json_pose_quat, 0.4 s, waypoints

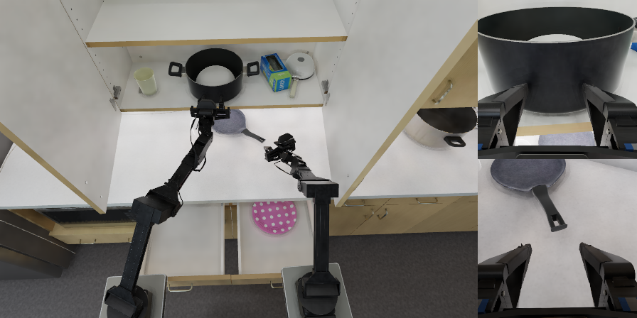R 665 -243 110, 81 37 -46, 41 -91 0, 55. L 716 10 400, 99 -11 -4, -11 -99 -2, 62. Camera -86 -48 1179, 54 -3 -84, -7 -100 -1
{"right": {"position": [0.665, -0.243, 0.110], "rotation": [0.111, -0.835, -0.178, -0.509], "gripper": 0.055}, "left": {"position": [0.716, 0.010, 0.400], "rotation": [0.031, 0.719, -0.046, 0.693], "gripper": 0.062}}

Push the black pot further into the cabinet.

{"right": {"position": [0.665, -0.242, 0.109], "rotation": [0.114, -0.835, -0.175, -0.510], "gripper": 0.056}, "left": {"position": [0.733, 0.021, 0.398], "rotation": [0.030, 0.720, -0.036, 0.693]}}
